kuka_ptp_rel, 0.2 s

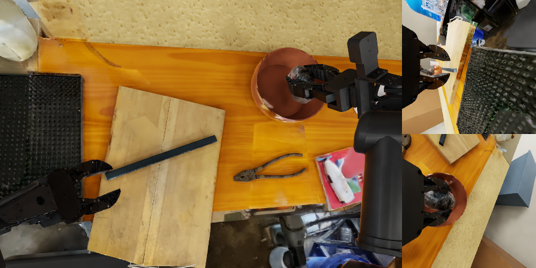R joints -52 -51 27 -63 -6 50 63, 598 -497 86, 47 28 -84, 50 -87 -1, 49. L joints -53 44 -67 -124 -119 -50 1, 379 -62 60, 22 -72 -65, 95 31 -1, 39. Camera 330 4 858, 17 -31 -94, -7 -95 30

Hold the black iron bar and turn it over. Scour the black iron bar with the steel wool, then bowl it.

R: PTP_REL {A1 -0.14, A2 0.02, A3 0.09, A4 0.10, A5 0.06, A6 0.03, A7 0.09}
R: GRIP(9.1)
L: PTP_REL {A1 -1.43, A2 6.51, A3 3.86, A4 -5.90, A5 5.41, A6 -1.66, A7 0.42}
L: GRIP(40.2)
